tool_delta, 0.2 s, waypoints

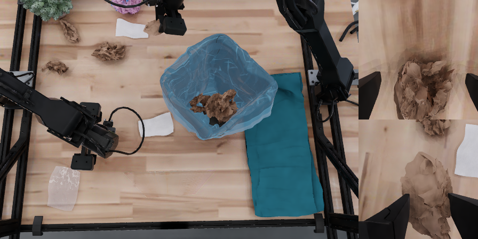R -45 734 457, -37 91 -20, -19 14 97, 36. L -242 853 151, -1 100 -1, -5 -1 -100, 77. Camera 875, 1 97 24, 100 -1 0

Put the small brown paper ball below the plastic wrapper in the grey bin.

R509460443497504515464 L500500509500500500460
